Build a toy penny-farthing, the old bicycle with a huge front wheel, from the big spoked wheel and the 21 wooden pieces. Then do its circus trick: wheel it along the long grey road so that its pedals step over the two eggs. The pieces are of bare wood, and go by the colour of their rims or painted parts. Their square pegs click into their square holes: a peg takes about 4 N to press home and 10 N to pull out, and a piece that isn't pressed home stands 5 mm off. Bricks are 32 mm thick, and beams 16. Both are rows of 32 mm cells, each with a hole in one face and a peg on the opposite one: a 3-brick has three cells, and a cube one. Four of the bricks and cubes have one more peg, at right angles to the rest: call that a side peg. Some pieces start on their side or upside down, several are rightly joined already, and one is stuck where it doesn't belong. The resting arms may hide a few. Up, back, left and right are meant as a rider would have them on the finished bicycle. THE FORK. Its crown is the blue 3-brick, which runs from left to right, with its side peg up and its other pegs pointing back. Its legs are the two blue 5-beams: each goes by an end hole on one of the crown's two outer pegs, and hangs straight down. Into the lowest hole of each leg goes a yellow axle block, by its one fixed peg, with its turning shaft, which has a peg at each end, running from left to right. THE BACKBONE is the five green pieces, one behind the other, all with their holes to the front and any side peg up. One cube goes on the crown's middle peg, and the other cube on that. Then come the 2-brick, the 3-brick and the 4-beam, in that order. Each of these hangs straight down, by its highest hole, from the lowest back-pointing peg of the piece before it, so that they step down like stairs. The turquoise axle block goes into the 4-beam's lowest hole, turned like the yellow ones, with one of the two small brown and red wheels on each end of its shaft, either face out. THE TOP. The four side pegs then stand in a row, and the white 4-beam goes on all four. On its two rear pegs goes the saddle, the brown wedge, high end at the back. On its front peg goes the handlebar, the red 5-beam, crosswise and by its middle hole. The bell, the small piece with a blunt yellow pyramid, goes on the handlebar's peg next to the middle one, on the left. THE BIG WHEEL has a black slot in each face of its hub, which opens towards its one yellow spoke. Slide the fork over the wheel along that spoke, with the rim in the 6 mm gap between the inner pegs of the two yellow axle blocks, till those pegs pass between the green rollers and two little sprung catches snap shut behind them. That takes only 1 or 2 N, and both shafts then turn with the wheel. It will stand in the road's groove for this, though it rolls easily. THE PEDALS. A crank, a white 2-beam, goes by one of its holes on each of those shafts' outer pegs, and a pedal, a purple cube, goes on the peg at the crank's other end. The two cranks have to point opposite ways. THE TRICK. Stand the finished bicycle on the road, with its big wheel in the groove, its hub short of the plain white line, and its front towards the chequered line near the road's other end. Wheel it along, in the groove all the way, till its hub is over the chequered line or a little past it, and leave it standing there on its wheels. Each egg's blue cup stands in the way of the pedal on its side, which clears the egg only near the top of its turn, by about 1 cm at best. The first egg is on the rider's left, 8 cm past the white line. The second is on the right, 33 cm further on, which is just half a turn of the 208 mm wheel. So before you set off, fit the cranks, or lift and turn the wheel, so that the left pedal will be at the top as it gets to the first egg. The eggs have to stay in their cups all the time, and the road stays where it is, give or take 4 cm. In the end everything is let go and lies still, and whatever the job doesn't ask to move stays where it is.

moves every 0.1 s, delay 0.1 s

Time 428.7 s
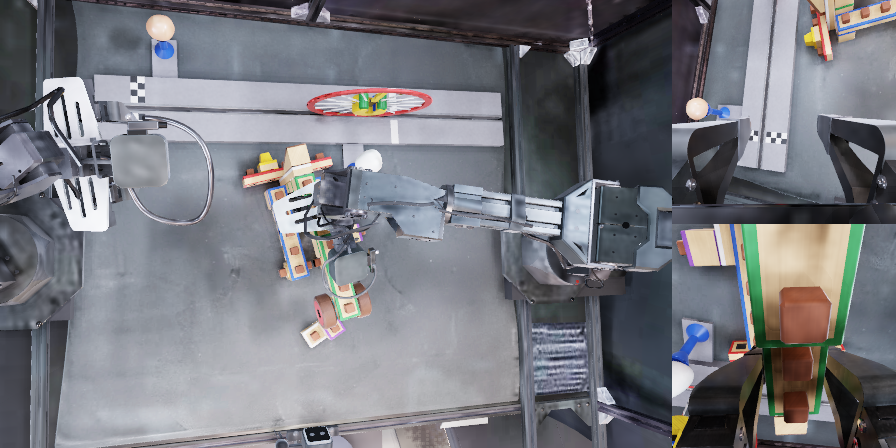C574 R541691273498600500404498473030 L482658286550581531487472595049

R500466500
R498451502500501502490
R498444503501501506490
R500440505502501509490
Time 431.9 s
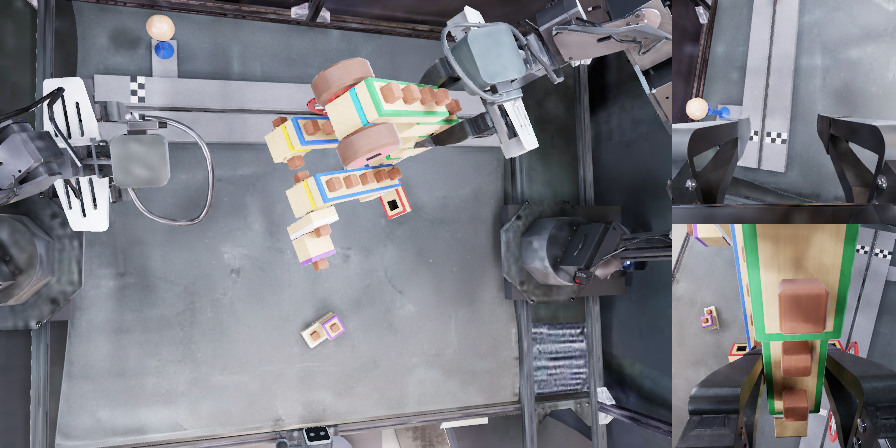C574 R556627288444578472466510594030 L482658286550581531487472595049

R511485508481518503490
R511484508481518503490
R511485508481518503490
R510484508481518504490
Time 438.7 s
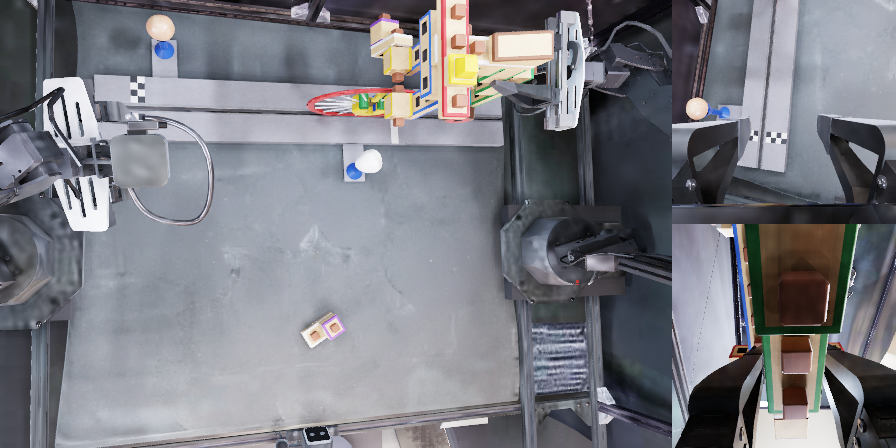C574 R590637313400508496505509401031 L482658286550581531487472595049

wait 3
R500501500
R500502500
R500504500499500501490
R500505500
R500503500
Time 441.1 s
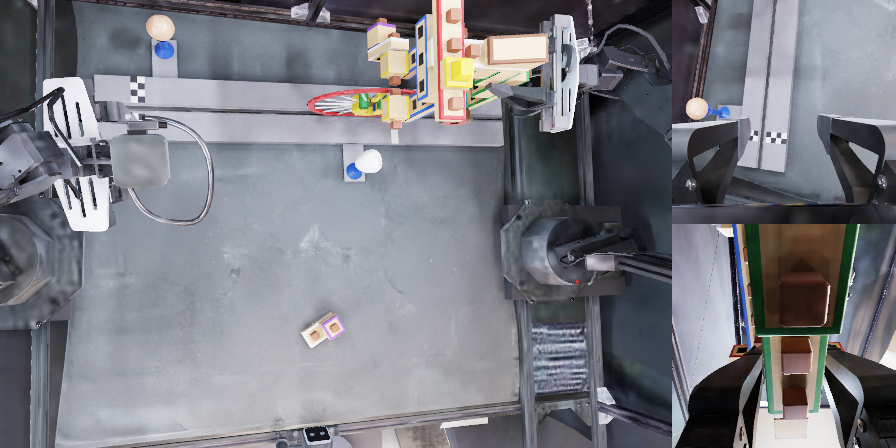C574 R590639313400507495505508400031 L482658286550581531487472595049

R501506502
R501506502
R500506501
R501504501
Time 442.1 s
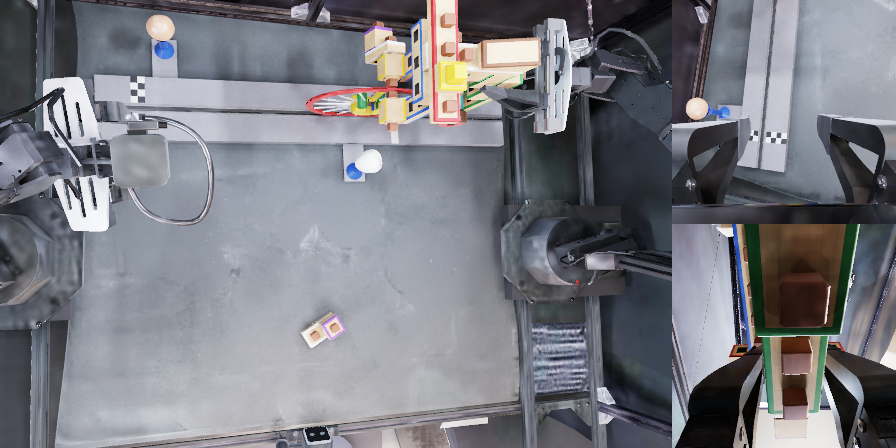C574 R590643314400507495505508400031 L482658286550581531487472595049

R497520506497500500490
R497520506
R497518505497500500490
R498515503
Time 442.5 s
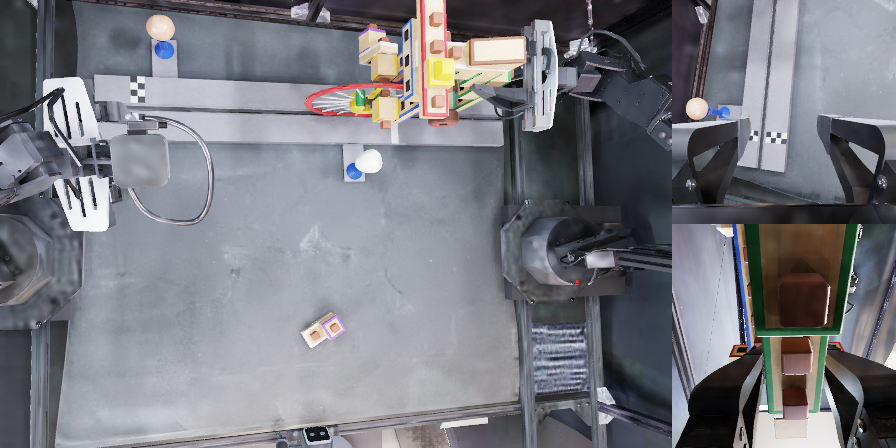C574 R589649316400507496504506400031 L482658286550581531487472595049

R498513501
R498512501498499500490
R499512501
R499512501498499500490
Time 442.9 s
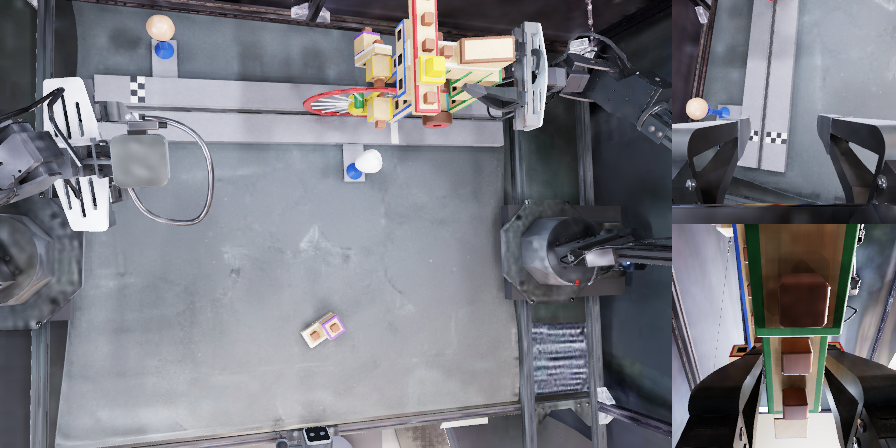C574 R589653318400506496504503400031 L482658286550581531487472595049

R499511500
R500510498
R500508497
R500507497
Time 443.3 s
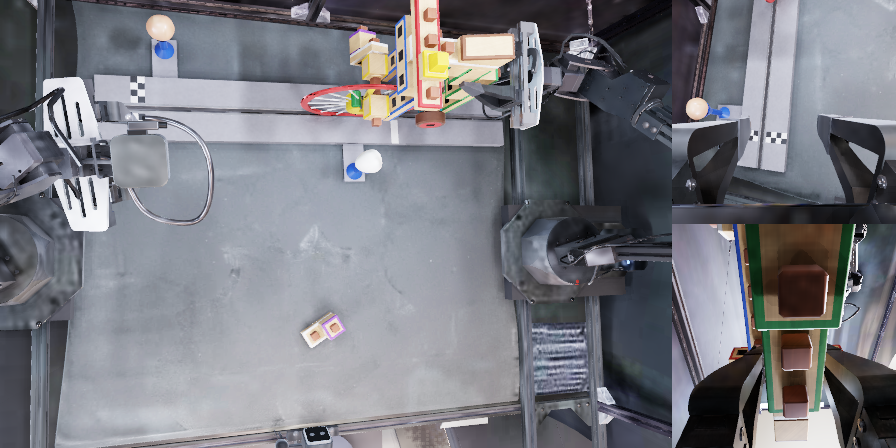C574 R588654319400504496504502400030 L482658286550581531487472595049

R500507497
R500507497
R500506497
R500505498
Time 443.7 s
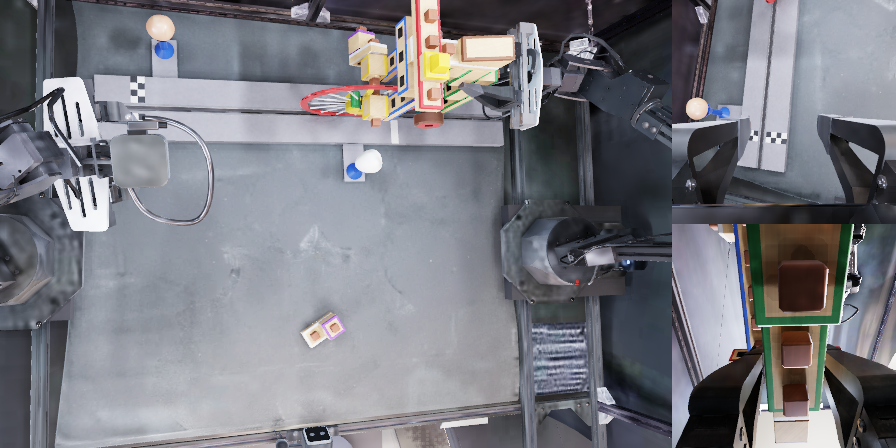C574 R588655318400505496504502400030 L482658286550581531487472595049

R500503498
hold
hold
hold
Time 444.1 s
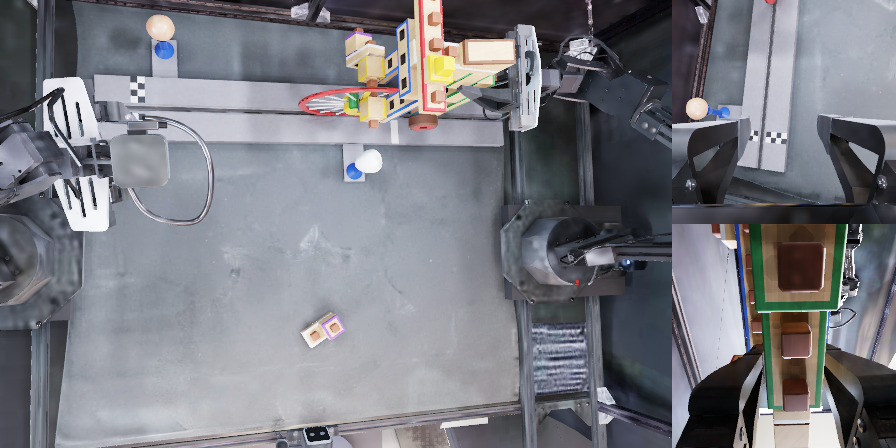C574 R589656318400506495505502400030 L482658286550581531487472595049

hold
hold
R498496498501500498490
R496492497502500496490
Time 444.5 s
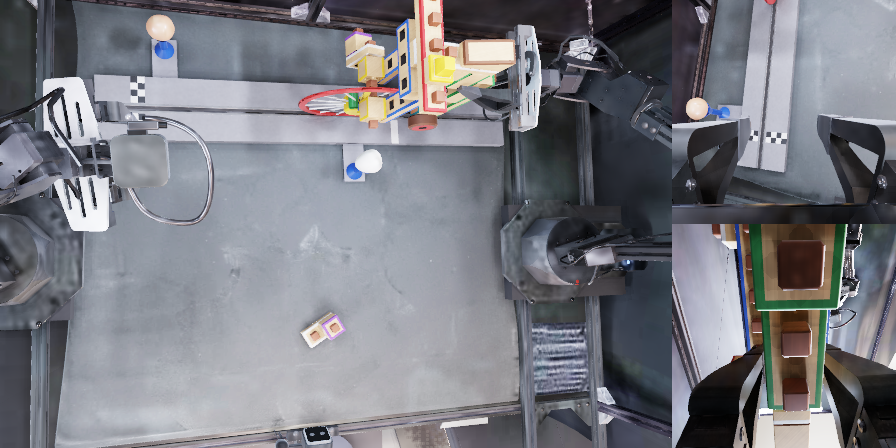C574 R589656318400507496505502400030 L482658286550581531487472595049

R494487495504500495490
R493484495505500494490
R493482494505500494490
R493481494505500495490
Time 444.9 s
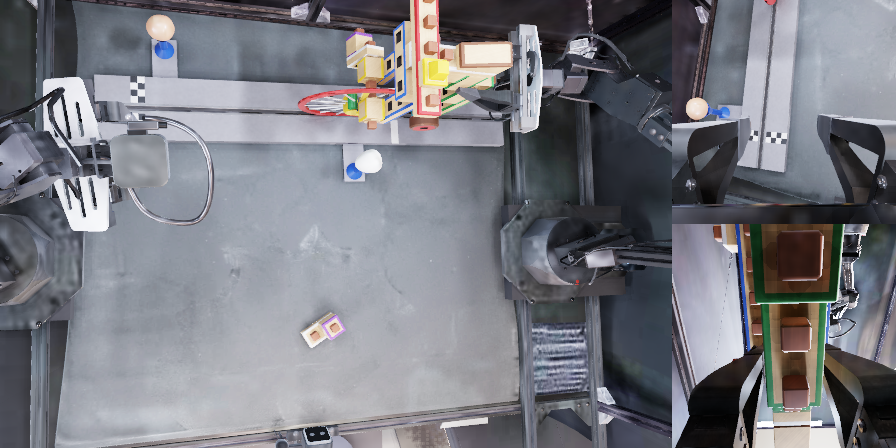C574 R587655317401515497504504400031 L482658286550581531487472595049

R495484496504499497490
R496486498504499500490
R497487498503499501490
R497487498502499502490
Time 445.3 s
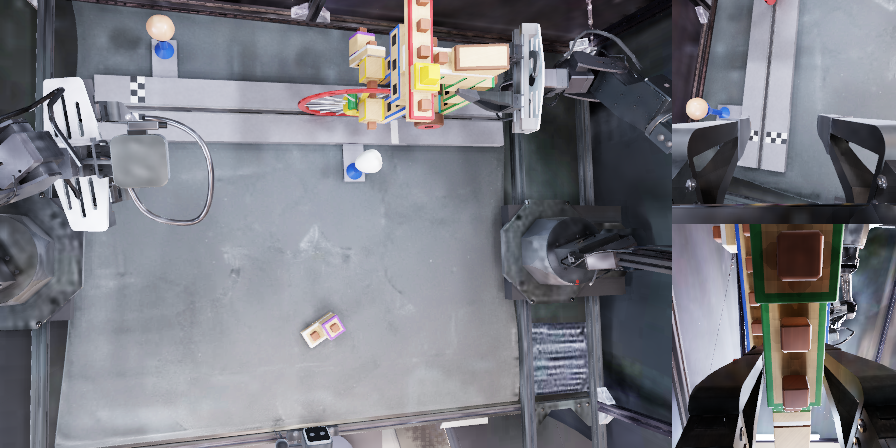C574 R586654316402520497504506400031 L482658286550581531487472595049

R498487498
R497488498502499502490
R498488499
R499491500
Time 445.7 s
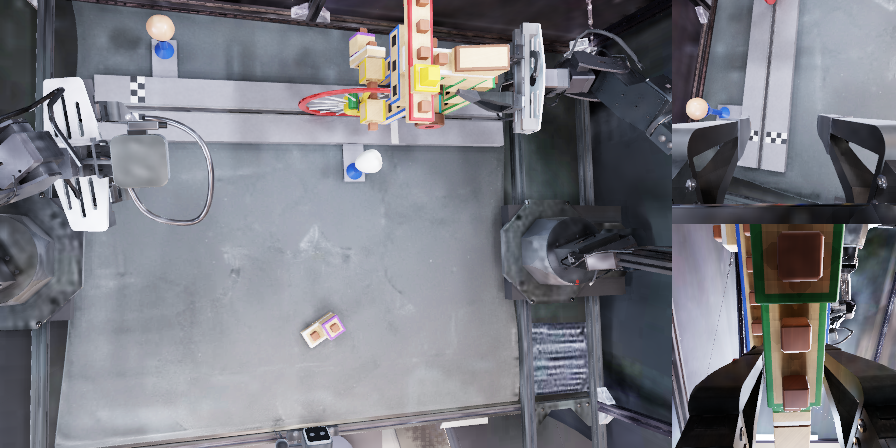C574 R586653315402520497505507400031 L482658286550581531487472595049

R500495502
R501498503
R501499502
R501498502
R501499502
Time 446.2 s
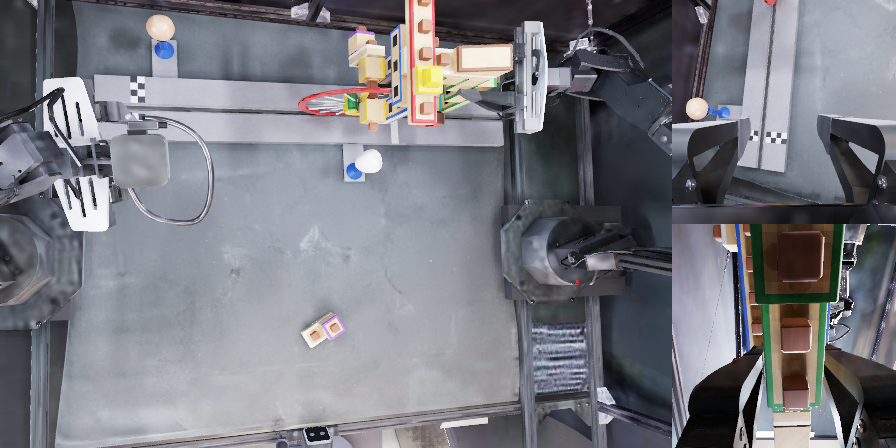C574 R586651315402519496505508400031 L482658286550581531487472595049

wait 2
R500498502500500498490
R501497502501500496490
R506499501501501496490
R511500501
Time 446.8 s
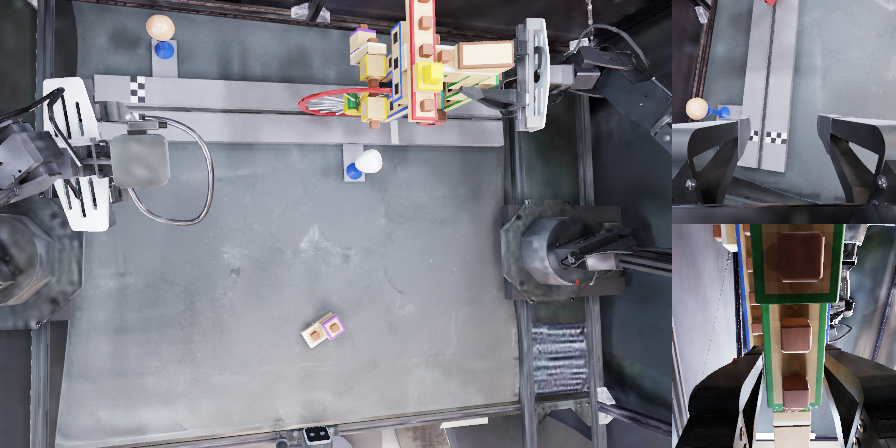C574 R586650315402520496505508400031 L482658286550581531487472595049

R515502502
R517503501
R517504500
R517505499
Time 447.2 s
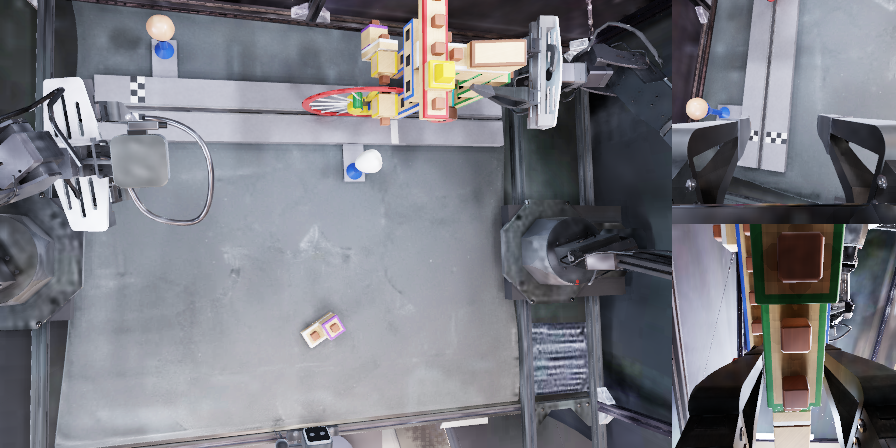C574 R590649316402521498505510401031 L482658286550581531487472595049

R517506499
R516507498
R513507498
R510507498
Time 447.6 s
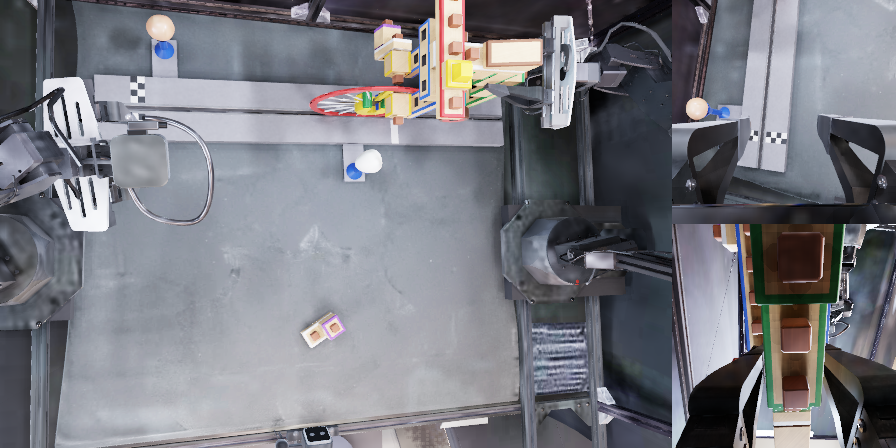C574 R595648317402521498504510401031 L482658286550581531487472595049

R506507496
R503507494
R501508493
R500507492
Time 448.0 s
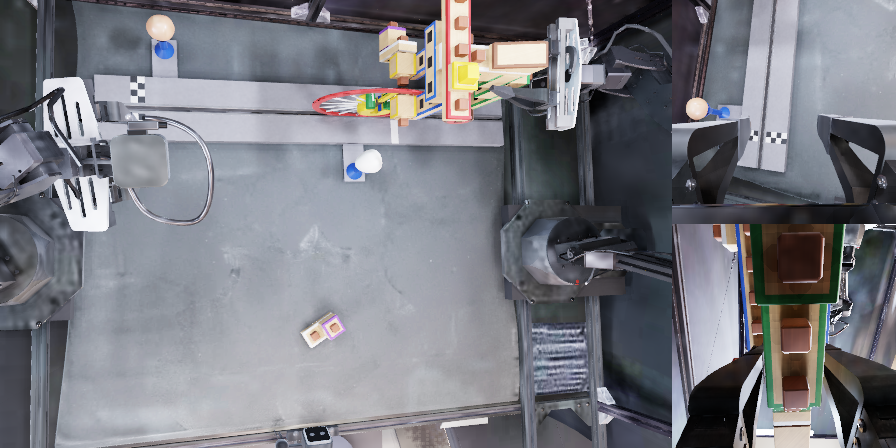C574 R597648316402521498504509401031 L482658286550581531487472595049

R500507494
R500507496
R500508497
R500508498
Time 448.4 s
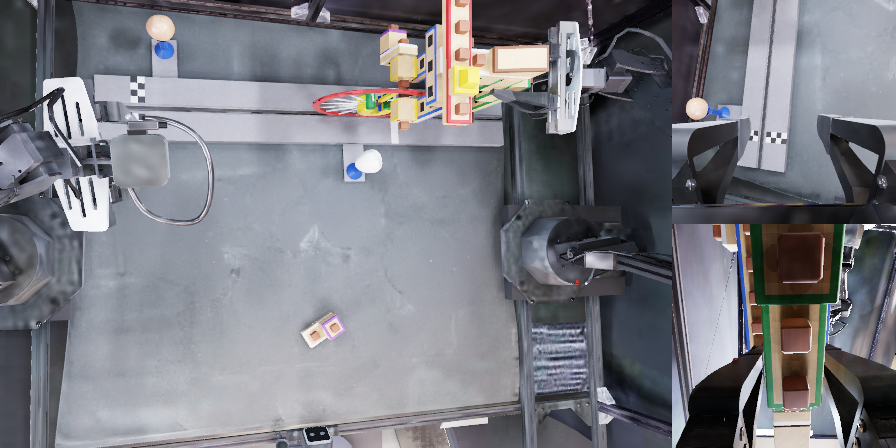C574 R597649315402521498504509401031 L482658286550581531487472595049

R500505498
R500504499
R500503499
R500502500
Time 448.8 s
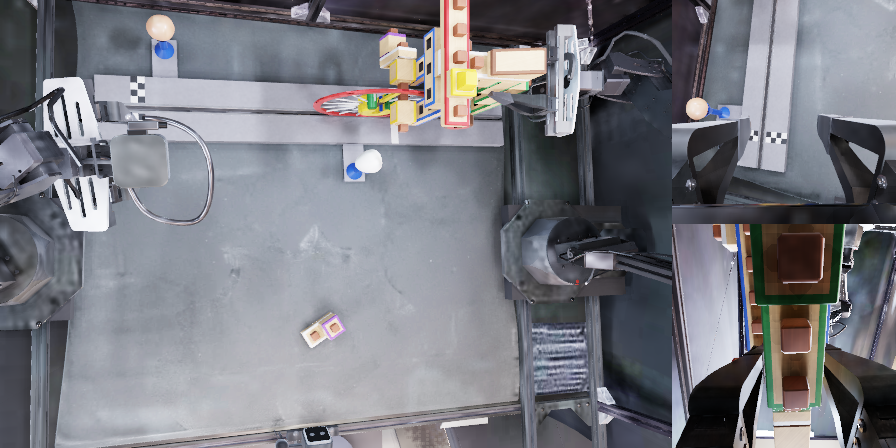C574 R597650315402521498504509400031 L482658286550581531487472595049

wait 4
R498501500
R497502499500499501490
R497502499
R497501499
hold
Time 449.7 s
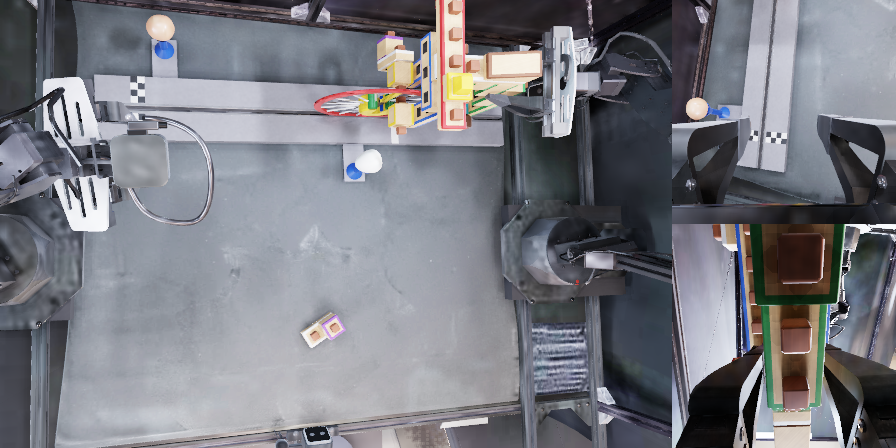C574 R596651314402522497505509401031 L482658286550581531487472595049

hold
hold
hold
hold
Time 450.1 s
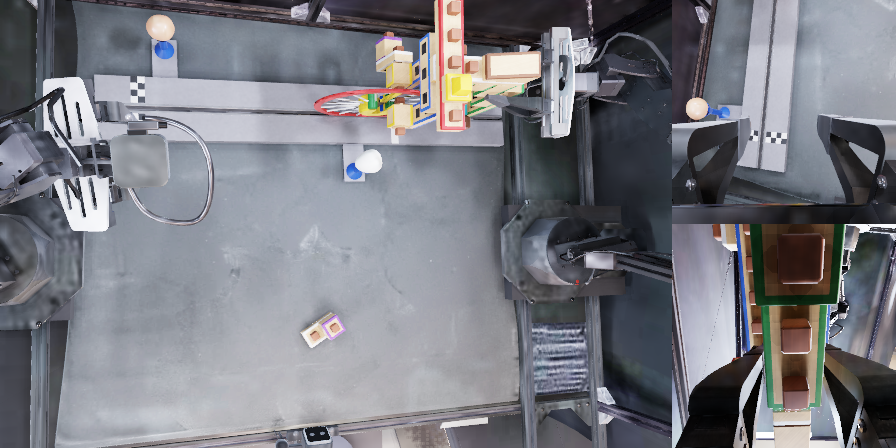C574 R596651314402521497505509401031 L482658286550581531487472595049

hold
hold
hold
R498501500500499500490
R496501500
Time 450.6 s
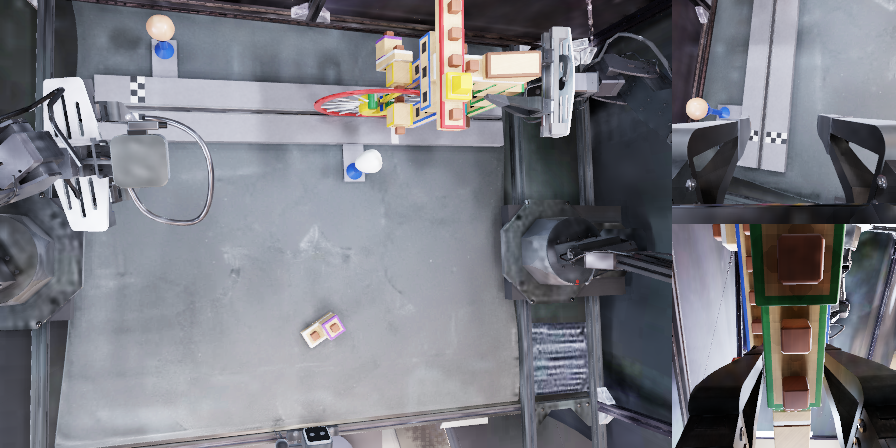C574 R596651314402521497505508400031 L482658286550581531487472595049

R494501500
R493500500
R493500500
R493500500
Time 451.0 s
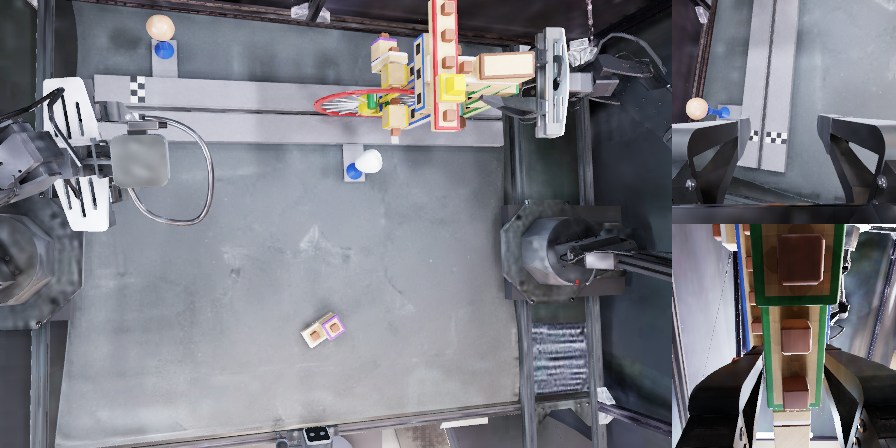C574 R594652314402521496506508400031 L482658286550581531487472595049

R496500501
R498499500
hold
R500498501
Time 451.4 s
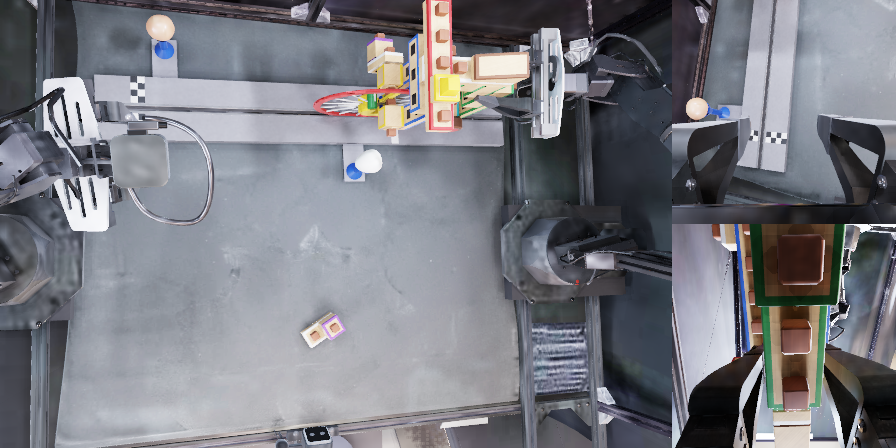C574 R593652314402521496506508400031 L482658286550581531487472595049

R500498501
R500498500
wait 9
R499503501
R499508501
R499511501
R499514501
R498516501497501500490
R498517500497501500490
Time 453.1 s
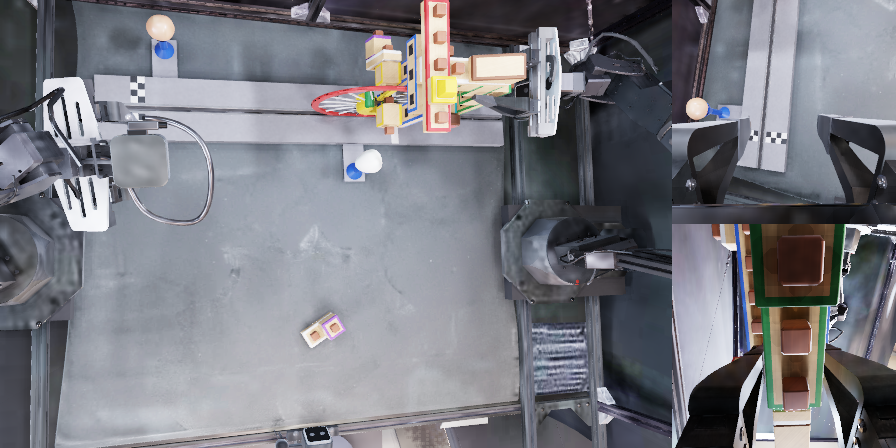C574 R592654314402521496506510401030 L482658286550581531487472595049

R499516499
R500515499
R500515500
R500515500
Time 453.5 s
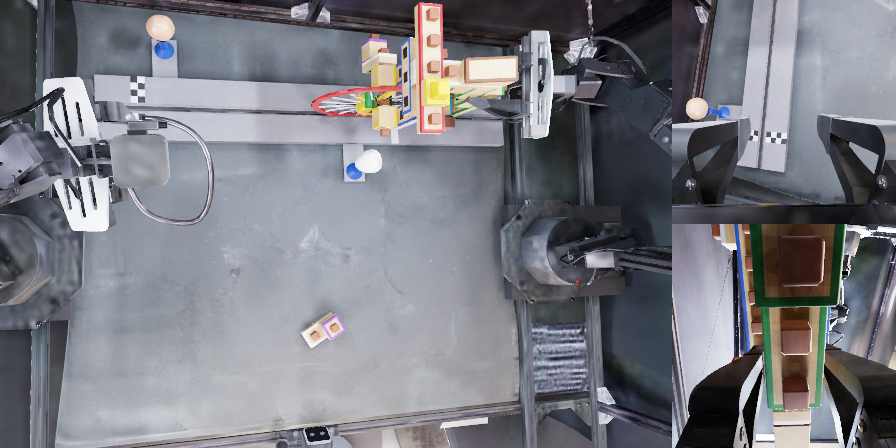C574 R592657315402521496506510401031 L482658286550581531487472595049

R500514499
R500514499
R500512498
R501510497
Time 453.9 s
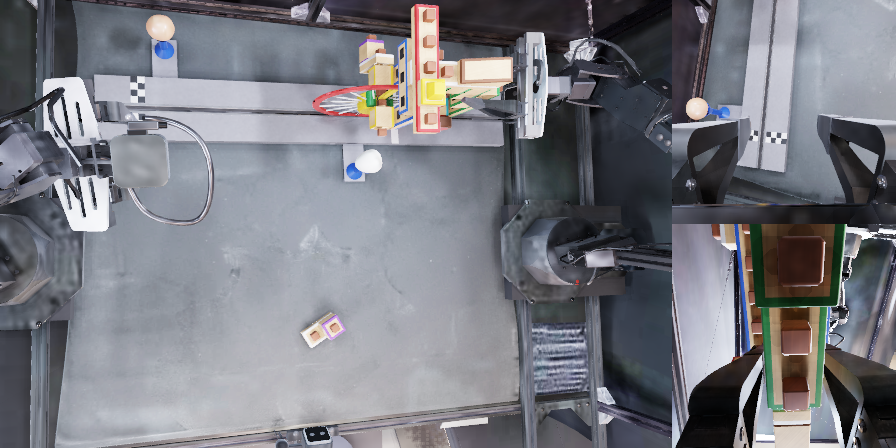C574 R592659315402520496506510401030 L482658286550581531487472595049

R502510497
R502510497
R502510498
R502510498497500498490
R501509498
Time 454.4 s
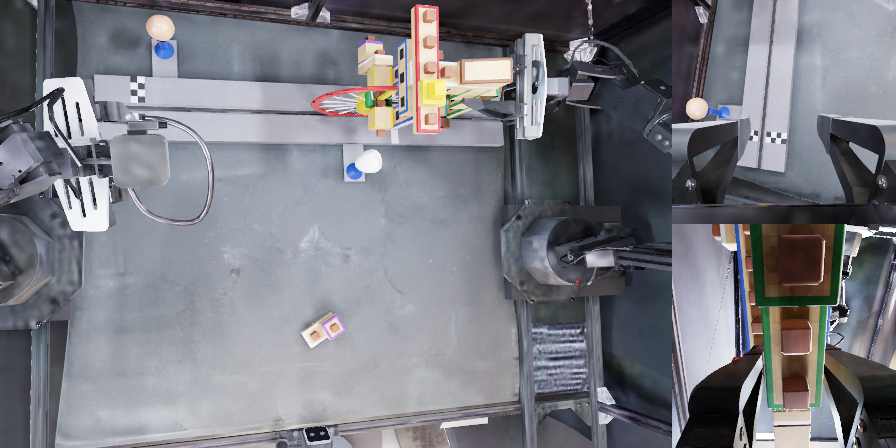C574 R592659315402519496506509401030 L482658286550581531487472595049

R501507498
R501503499
hold
hold
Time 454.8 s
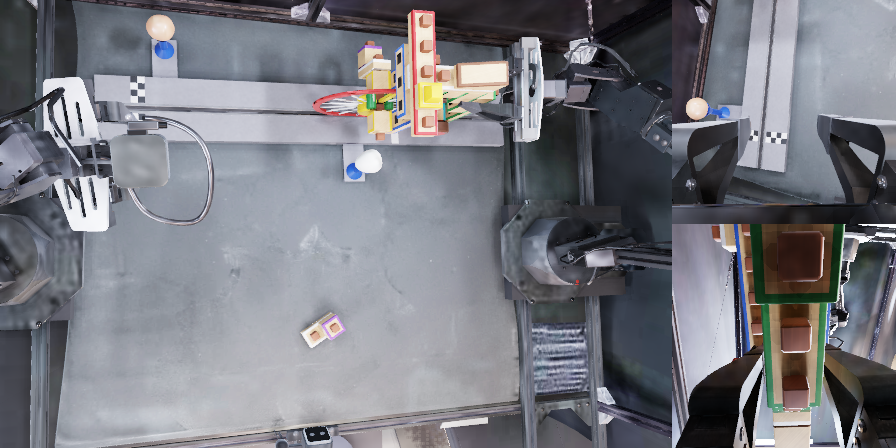C574 R592662314402521496506508400030 L482658286550581531487472595049

R500500502499500501490
R500500506497500500490
R500501509496500500490
R500500511496500500490
R500500512496500500490
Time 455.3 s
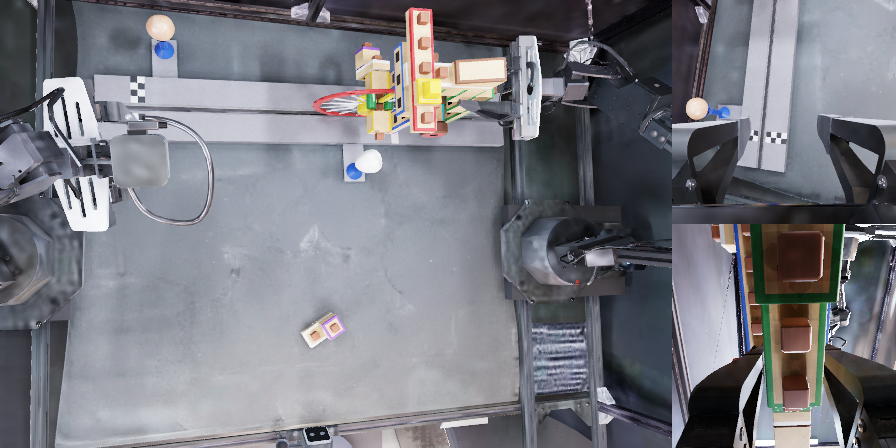C574 R592663316402521495506504400030 L482658286550581531487472595049

R501500512496501500490
R501503510
R501504507
R501505506
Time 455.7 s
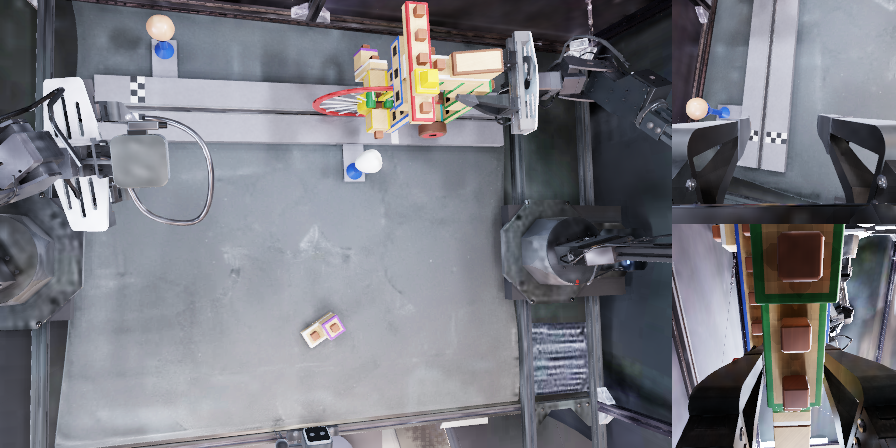C574 R592664318403522494506499400030 L482658286550581531487472595049

R501505505
R501506504
R501508504
R502507502
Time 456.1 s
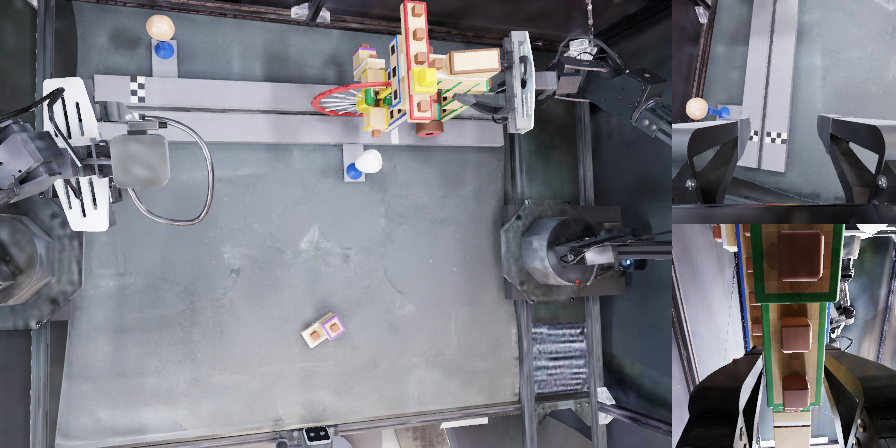C574 R591666319402521495506500400030 L482658286550581531487472595049

R502505501
R501504500
R501503500
R501503500
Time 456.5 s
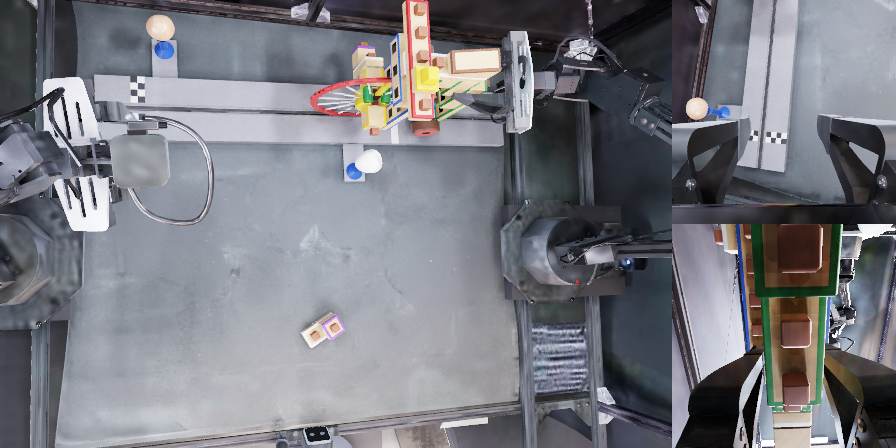C574 R591667319402521495505500400031 L482658286550581531487472595049

R501503500
R501503500
R501503500
R501502500
hold
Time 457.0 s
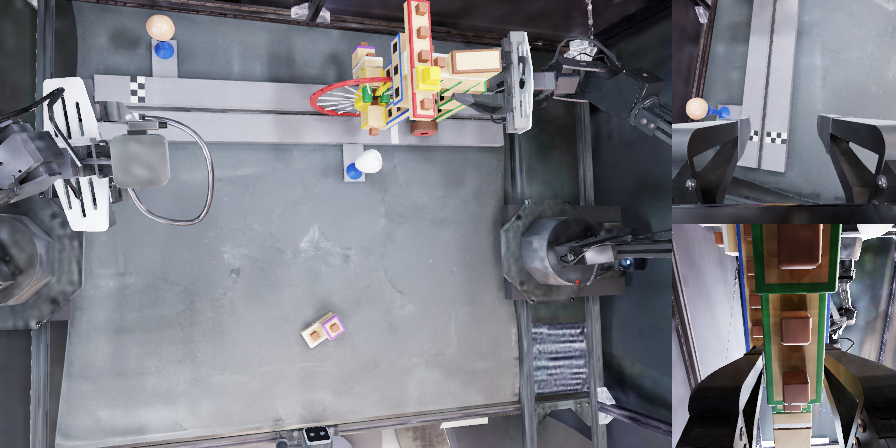C574 R592667319402521495505500400030 L482658286550581531487472595049

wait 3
R498501500500499497490
R496502500500499495490
R494502500501499492490
R492502500501499491490
R494501500502499494490
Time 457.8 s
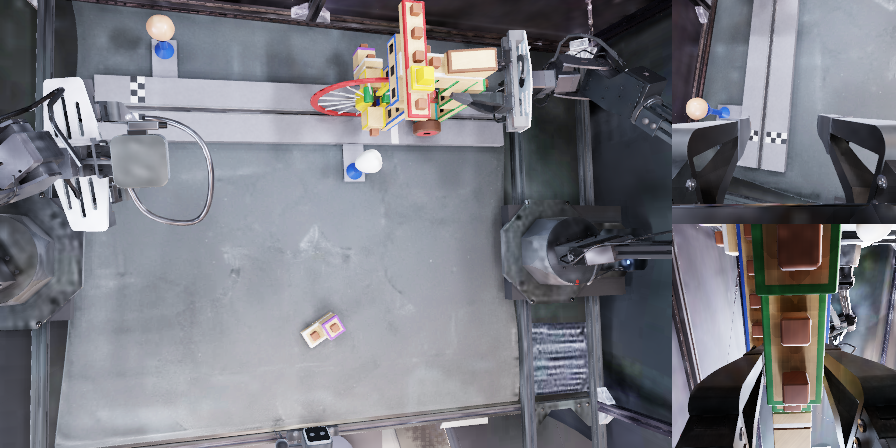C574 R591667319404526495505499400031 L482658286550581531487472595050

R496501499502499496490
R497501499
R498501500
R498501500
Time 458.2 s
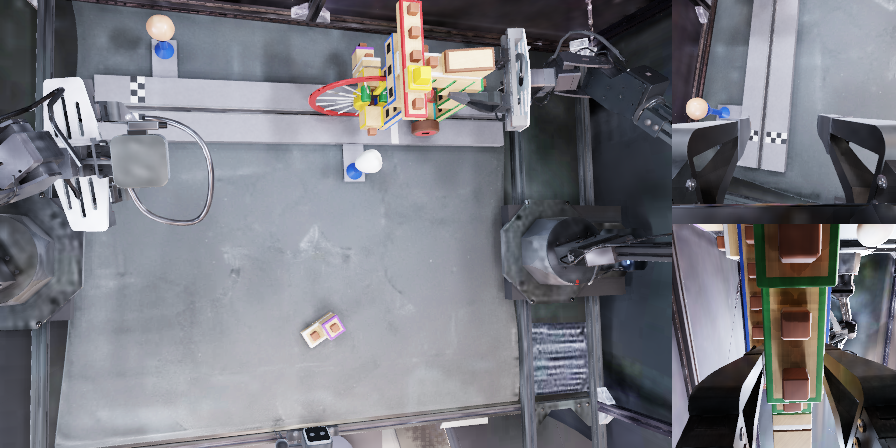C574 R590667319404529495505499400030 L482658286550581531487472595050

hold
hold
hold
hold
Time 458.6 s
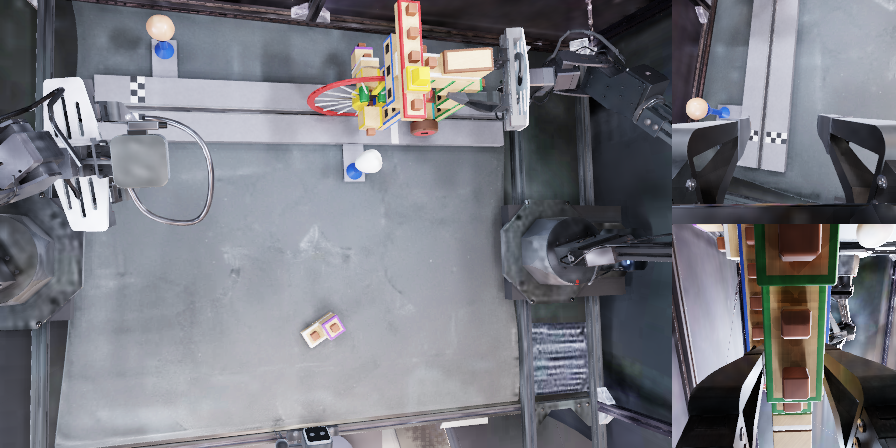C574 R590667319405530495505500400030 L482658286550581531487472595050

hold
R500500500
R500499500
R510500500
R519500501
R532501501
R541502501
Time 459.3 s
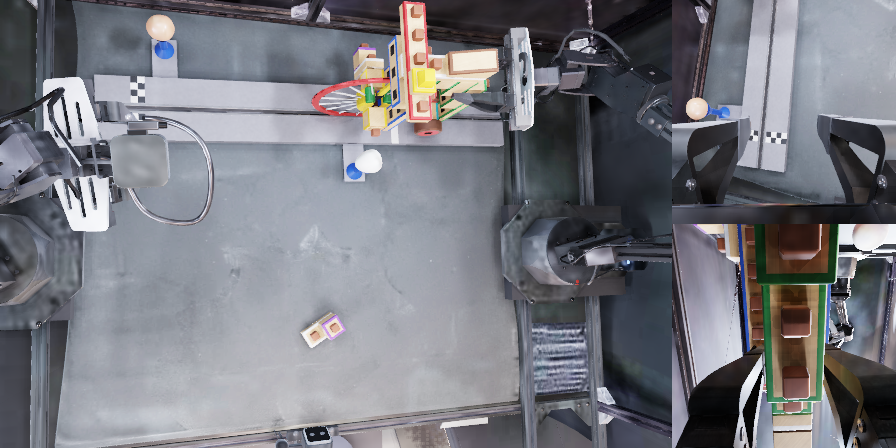C574 R593667319405531494506500400030 L482658286550581531487472595050

R545501500
R545501500
R545501500
R545501499
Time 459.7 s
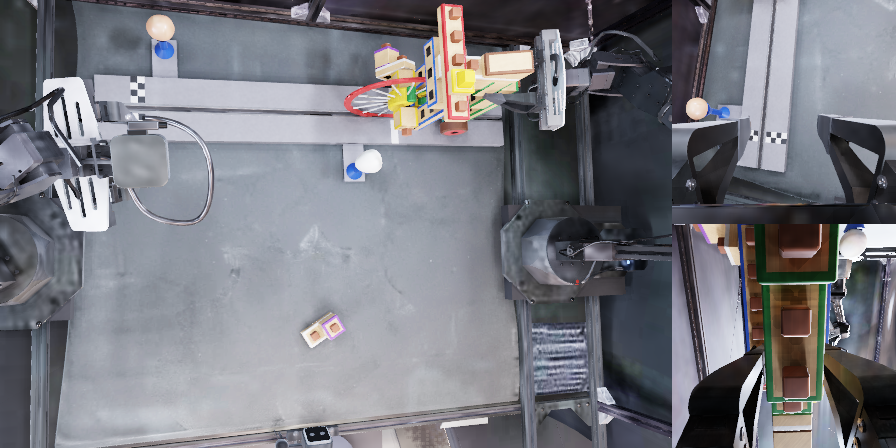C574 R606668320405530494506500400030 L482658286550581531487472595050

R544501499
R543501499
R538501500
R534501499
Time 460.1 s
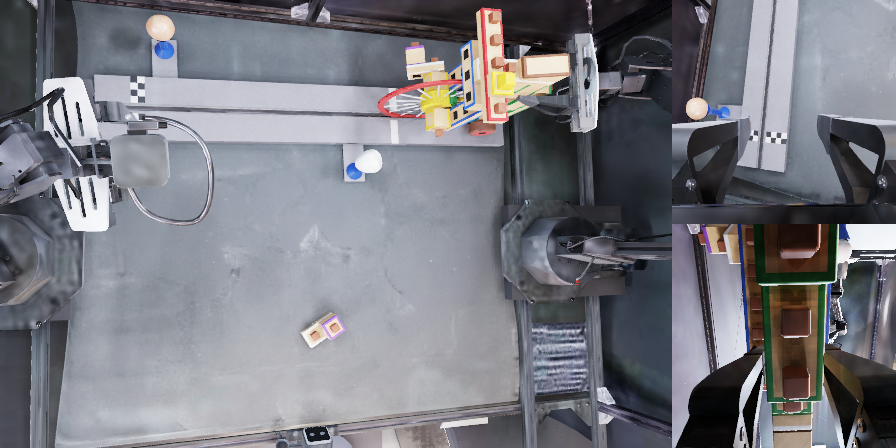C574 R623668321405530495506500400030 L482658286550581531487472595050

R526501499
R521500500
R513500499
R506501499
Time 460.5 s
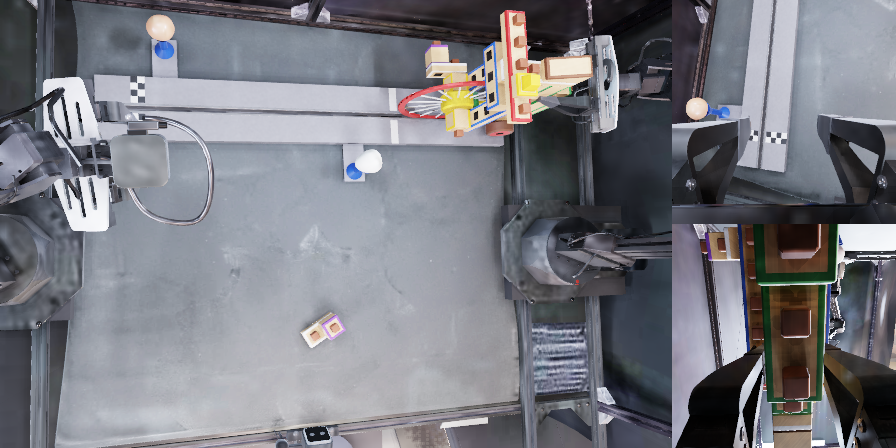C574 R631668321405530495506500400030 L482658286550581531487472595050

R503501499
hold
hold
L511503505497494498500
L523507509494489495500
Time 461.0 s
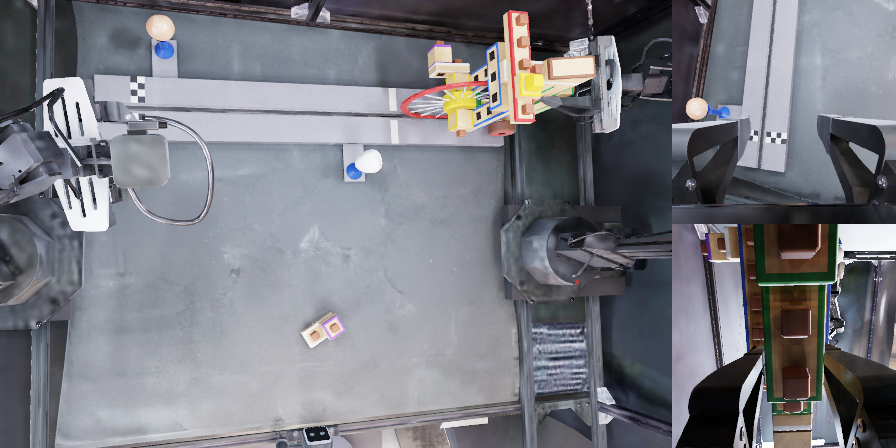C574 R632668321405530495506500400030 L482658287550581531485473595050

L540511516490481491500
L552513521488476487500
L561513524487473484500
L565513526487472481500
